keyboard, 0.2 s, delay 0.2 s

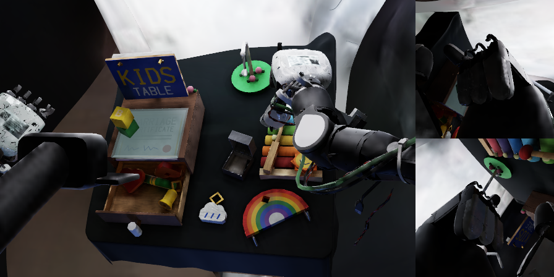R -15 616 500, -54 79 29, -24 19 -95, 57, tips 10 108 77, 10 26 83, 17 73 10, 36 72 1, 51 71 -11. L -498 583 492, 7 92 38, 59 -35 73, 17, tips 39 -92 72, 37 -48 74, 22 -73 14, 35 -72 0, 48 -70 -14. Camera 724, -18 80 57, 98 22 0

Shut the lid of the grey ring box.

R> a6 f1 s2 z7 L> z5
